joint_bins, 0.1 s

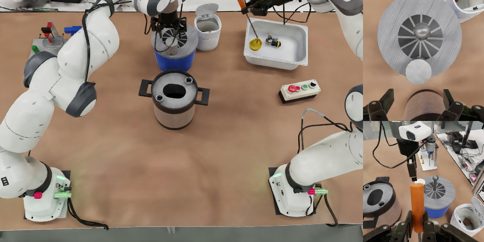R joints 26 -10 -18 -116 50 116 -89, 541 -288 462, 15 75 -64, 98 -19 0, 19. L joints -62 46 31 -54 -24 98 -30, 556 -9 296, 4 -8 -100, -10 -99 8, 79. Camera -288 -23 1250, 42 -2 -91, -2 -100 2

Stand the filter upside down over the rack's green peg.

124 138 124 140 122 120 127 0 127 131 128 129 133 132 132 227
